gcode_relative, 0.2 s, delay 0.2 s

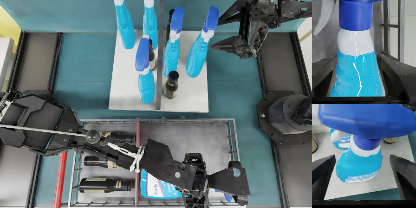R 183 -163 265, 21 73 -65, 98 -19 10, 63. L -226 -120 105, -22 -33 -92, -97 4 22, 46. Camera -140 5 688, 28 1 -96, 0 -100 0

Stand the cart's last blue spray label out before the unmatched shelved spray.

T1 G91 G1 X1.1 Y-1.7 Z-0.1 A0.3 B0.1 C-0.7 S64.2
T2 G91 G1 X1.8 Y15.9 Z23.6 A-0.3 B0.2 C0.2 S0.8
